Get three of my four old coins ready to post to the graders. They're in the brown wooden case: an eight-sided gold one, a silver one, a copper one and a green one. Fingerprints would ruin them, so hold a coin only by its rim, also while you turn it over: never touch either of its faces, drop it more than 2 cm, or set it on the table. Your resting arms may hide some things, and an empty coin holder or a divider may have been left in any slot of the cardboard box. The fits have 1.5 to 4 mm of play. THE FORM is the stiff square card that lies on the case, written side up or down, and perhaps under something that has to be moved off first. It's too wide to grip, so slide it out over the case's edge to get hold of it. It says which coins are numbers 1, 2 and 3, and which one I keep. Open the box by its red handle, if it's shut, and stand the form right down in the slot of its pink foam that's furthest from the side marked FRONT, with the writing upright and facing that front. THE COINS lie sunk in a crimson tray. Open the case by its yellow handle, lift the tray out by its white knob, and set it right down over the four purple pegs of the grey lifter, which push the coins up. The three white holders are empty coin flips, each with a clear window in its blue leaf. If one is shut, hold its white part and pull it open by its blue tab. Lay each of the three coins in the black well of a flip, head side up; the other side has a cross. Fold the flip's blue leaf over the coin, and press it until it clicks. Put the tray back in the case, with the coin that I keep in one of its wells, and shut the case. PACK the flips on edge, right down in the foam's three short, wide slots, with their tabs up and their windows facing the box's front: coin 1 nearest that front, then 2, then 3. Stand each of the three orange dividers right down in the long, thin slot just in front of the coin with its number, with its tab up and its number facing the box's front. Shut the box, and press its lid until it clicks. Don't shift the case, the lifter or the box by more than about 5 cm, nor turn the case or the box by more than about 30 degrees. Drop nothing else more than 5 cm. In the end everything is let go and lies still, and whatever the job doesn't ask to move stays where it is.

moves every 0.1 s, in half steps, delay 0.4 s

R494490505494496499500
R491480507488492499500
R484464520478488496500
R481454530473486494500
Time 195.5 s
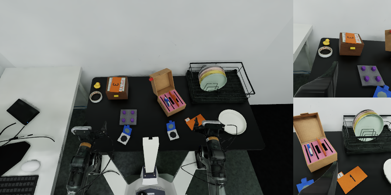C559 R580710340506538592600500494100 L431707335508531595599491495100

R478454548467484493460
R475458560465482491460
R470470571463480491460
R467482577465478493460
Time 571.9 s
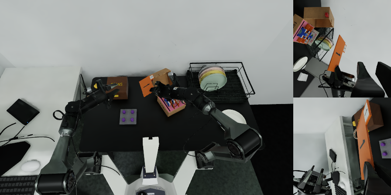C559 R507679368425548546548587488003 L464665362566528570483414549023

R561540527525508468498
R567542528529508463498
R575546527534506457498
R577544527536504457498
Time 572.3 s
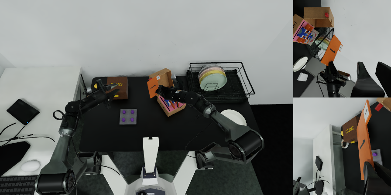C559 R515687371436554555561579494003 L464665362566528570483414549023

R572538524536500457498
R568534522538498456498
R560530517538494456498
R554528515538490456498
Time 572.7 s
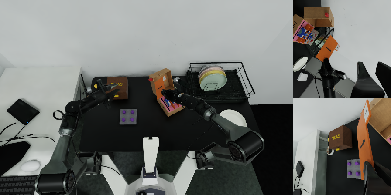C559 R525695374448558563575566502003 L464665362566528570483414549023

R545528514536486457498
R537532513534484459498
R523544512528478459498
R513554513522474460498
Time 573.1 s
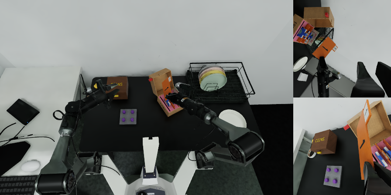C559 R534702375459557571588546515003 L464665362566528570483414549023

R501568514515472465498
R493576515509472467498
R491562511506478475498
R489562509504480480498
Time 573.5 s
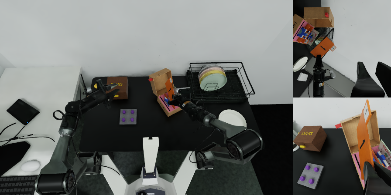C559 R538709377463556574593521530003 L464665362566528570483414549023

R489562507503480484498
R489562507501482486498
R492540503501486492498
R494532503502490496498
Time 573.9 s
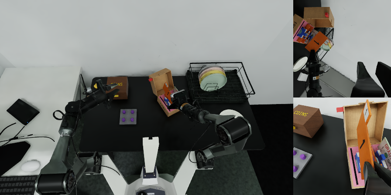C559 R537720378463561570591507542003 L464665362566528570483414549023

R496528504504494498498
R496528504
R498526502
R498518500504498500498
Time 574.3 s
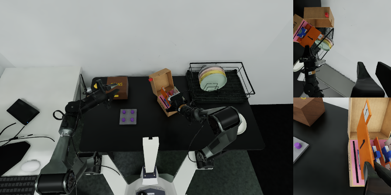C559 R535729379462565566588502548003 L464665362566528570483414549023

R500516498
R500516498
R500518498
R500518496
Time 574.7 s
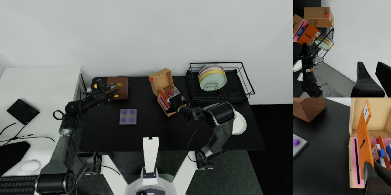C559 R535734379462565566587501549003 L464665362566528570483414549023

R500514496
R500508498
hold
hold
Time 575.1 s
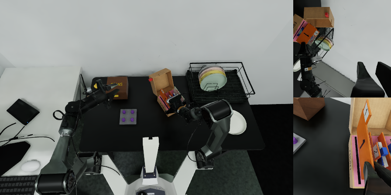C559 R535737379462565566587501550003 L464665362566528570483414549023

hold
hold
hold
hold
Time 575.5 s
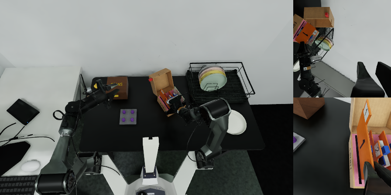C559 R535738379462565566587501550003 L464665362566528570483414549023

hold
hold
hold
R502504498
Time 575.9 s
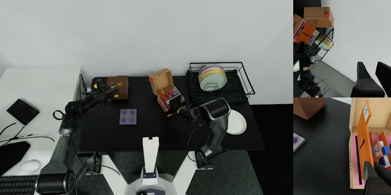C559 R535738379462564567587500550003 L464665362566528570483414549023

R502508498498502502498
R504512498
R504514498498504504498
R502510500
R502510500
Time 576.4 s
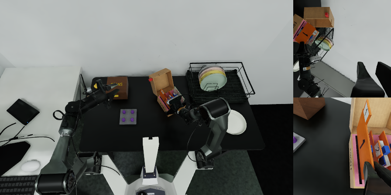C559 R535738379461564566587501550003 L464665362566528570483414549023

R502512502
R502512502
R502512502
R502512502
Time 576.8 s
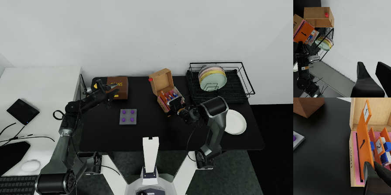C559 R535740379461564566587501549003 L464665362566528570483414549023

R502508502
hold
hold
hold
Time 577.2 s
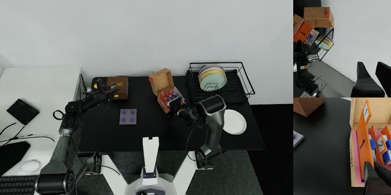C559 R535743379461564566587502549003 L464665362566528570483414549023

hold
R502500498
R502500496
R501500492
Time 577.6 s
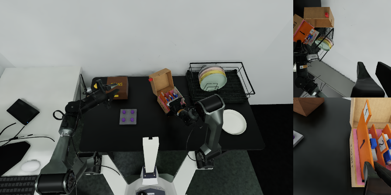C559 R535743379461564566587502549003 L464665362566528570483414549023

R501500492
R501498492502500502498
R501500492
R499500494
R499504494
R500504496
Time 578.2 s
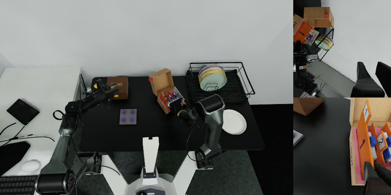C559 R536743378461563567587502549003 L464665362566528570483414549023

R498504496496498496498
R498506498493498495498
R496506500489498495498
R496506500489498495498
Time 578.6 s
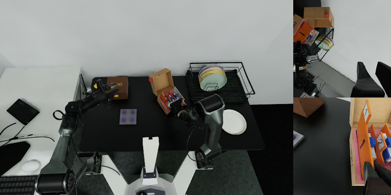C559 R536743378461562568587502549003 L464665362566528570483414549023

R496506498489500495498
R496504498491498495498
R496504498491498495498
R498502498494498497498
R498502498
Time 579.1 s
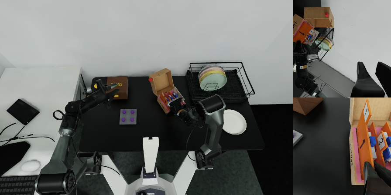C559 R536744378462566565588503548003 L464665362566528570483414549023

R496500496
R496500496
R498500496
hold
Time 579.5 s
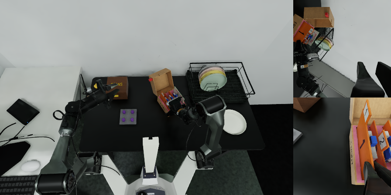C559 R536744378463568563588503548003 L464665362566528570483414549023

hold
hold
hold
hold
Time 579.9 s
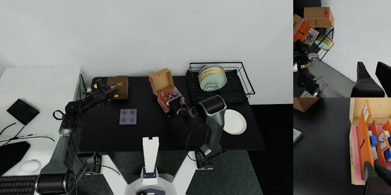C559 R536744378463569563588503548003 L464665362566528570483414549023

R500508500
R500512500498500498498
R498520502
R498528502
R500526502
R500522502
R500522502
R500524502
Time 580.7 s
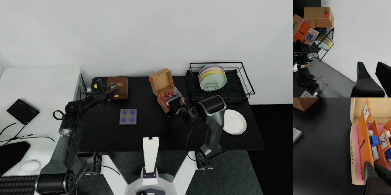C559 R535745379463569562587503549003 L464665362566528570483414549023

R500520502
R500518502
R500518502
R500516502
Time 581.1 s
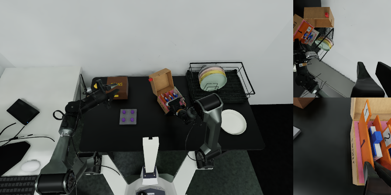C559 R535748379463569562588503548003 L464665362566528570483414549023

R500512502
R500508502
R500506502
R500506502
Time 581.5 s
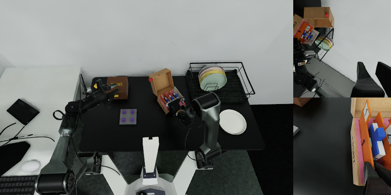C559 R535750379463570562588503548003 L464665362566528570484414549023

R500506502
R500504502
hold
hold
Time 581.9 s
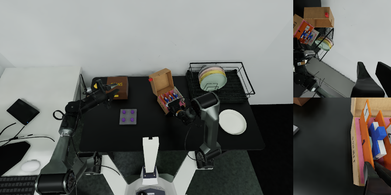C559 R535751379463570562588503548003 L464665362566528570484414549023

hold
R500500500500500500514
R500500500500500500509
R500500500500500500505
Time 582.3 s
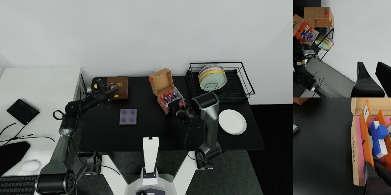C559 R535751379464570562587503548003 L464665362566528570484414549023

R500496502
R500496504
R500496502
R500496502
R500496502
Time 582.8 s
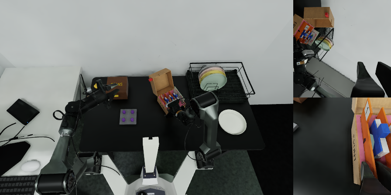C559 R535752378464570561587502549012 L464665362566528570484414549023

R500496502
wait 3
R507484489
R514470477
R514454457502492496500
R513446443501486492500
R505444441505474484500
R495446444508464477500
R484456459509458471522
R478464474509456467522
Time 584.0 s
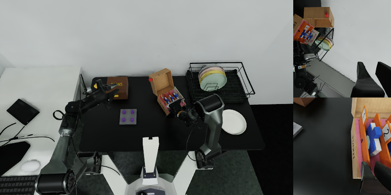C559 R537744373463569562586501551012 L464665362566528570484414549023

R471472495507458465512
R467472511509458465500
R466474525511460463500
R465474533512462461500
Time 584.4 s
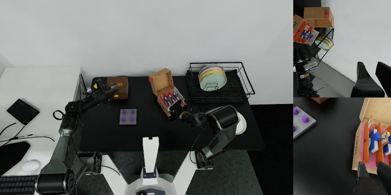C559 R535735366460571557574488567033 L464665362566528570484414549023

R466472541512464461500
R468472543512464461500
R472474547510466461500
R474474547510466459500
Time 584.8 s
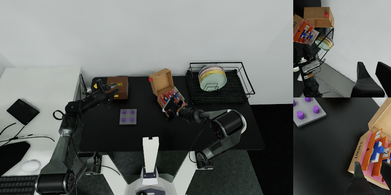C559 R529731369462576552553472580033 L464665362566528570484414549023

R476470546508464457500
R476466546508466459500
R478464548508470457500
R478462550508472457500
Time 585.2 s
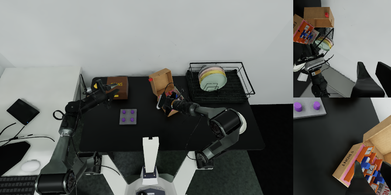C559 R524725377468579552529456585033 L464665362566528570484414549023

R479462558510474455500
R478462564512474453500
R472472571510478453500
R469482573508482455500
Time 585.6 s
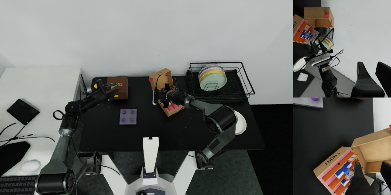C559 R519718385477583551504448585033 L464665362566528570484414549023

R475494558505486463500
R475512557503490468500
R473522555503492472500
R471526553502492474500
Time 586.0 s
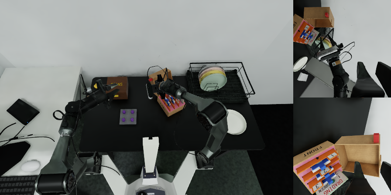C559 R514711397490583554479445581033 L464665362566528570484414549023

R476524544502494478500
R486516527501496484500
R490516521501496488500
R492518521501496488500
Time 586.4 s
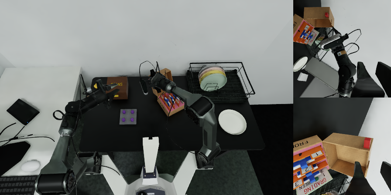C559 R509714406499583555467447579033 L464665362566528570484414549023

R490520521501498490500
R491520517499498490500
R493516515499498492500
R495514514501498492500
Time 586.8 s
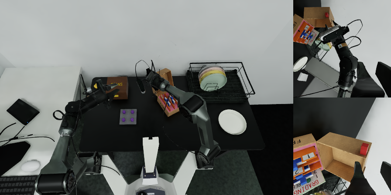C559 R506716410503583556462449577033 L464665362566528570484414549023

R493514515501498492500
R493516515501498492500
R497512510499498492500
R501508506
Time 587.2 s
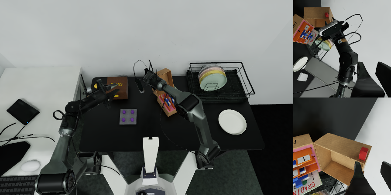C559 R505718412506583556460451577033 L464665362566528570484414549023

R502506504
R502506502
R500506502
R500504502
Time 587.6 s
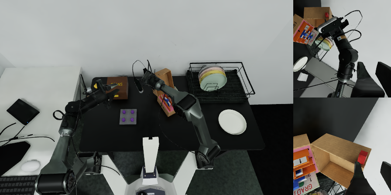C559 R504720414507583556458452577033 L464665362566528570484414549023

hold
hold
hold
hold
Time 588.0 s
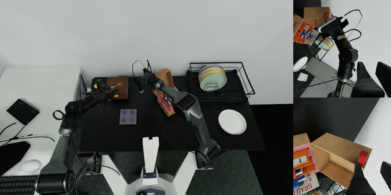C559 R504720414508583556458452577033 L464665362566528570484414549023

R503508506
R505516514500502502500
R506522520
R502522522
R504520524
R504512522
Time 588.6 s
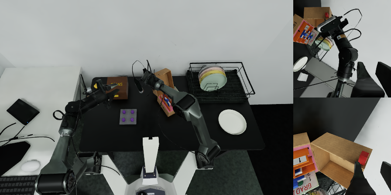C559 R504721414509583555457453577033 L464665362566528570484414549023

R506510520
R506510520
R506510520
R503508516
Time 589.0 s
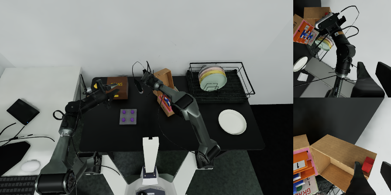C559 R504725416509583555457454577033 L464665362566528570484414549023

R503506514
R503504514
R503500514
R505498512
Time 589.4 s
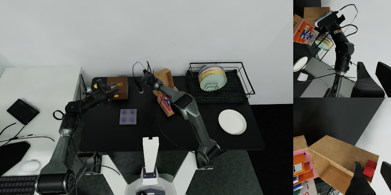C559 R504727418509583555457454578033 L464665362566528570484414549023

R505498510504500502495
R503498510502500504495
R505498508502500504492
R505500506500502502492
